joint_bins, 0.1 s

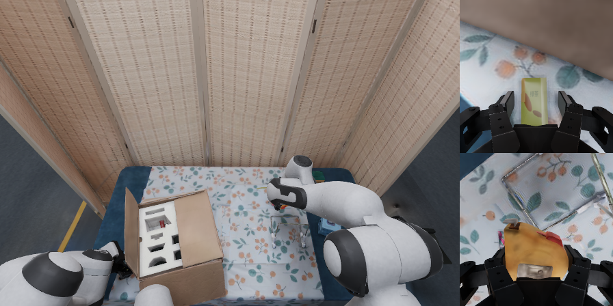R joints -4 8 10 -132 4 143 82, 531 -179 157, 5 7 -100, -84 55 0, 63. L joints 107 22 -51 -153 -24 156 86, 281 497 24, 29 -38 -88, -77 -63 1, 54. Camera -50 63 1132, 68 0 -74, 2 -100 1

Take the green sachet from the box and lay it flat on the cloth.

128 128 128 128 128 128 128 150 127 129 129 128 129 129 128 162
